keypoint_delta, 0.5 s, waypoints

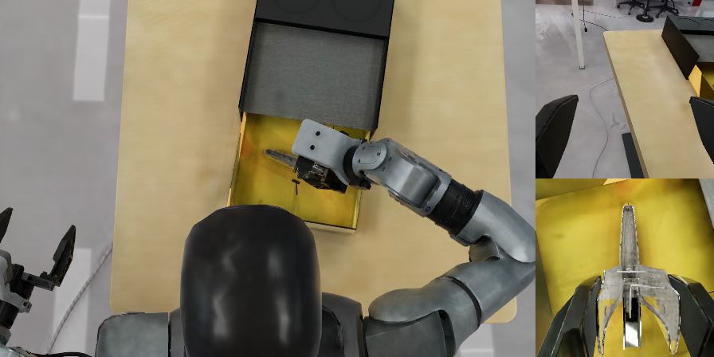R 66 961 225, -52 83 22, 39 0 92, 44. L -290 839 114, 29 26 92, 96 -8 -28, 82. Camera 1027, 0 98 20, 100 0 0

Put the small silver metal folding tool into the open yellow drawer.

R497512497514498539479498457 L500500500
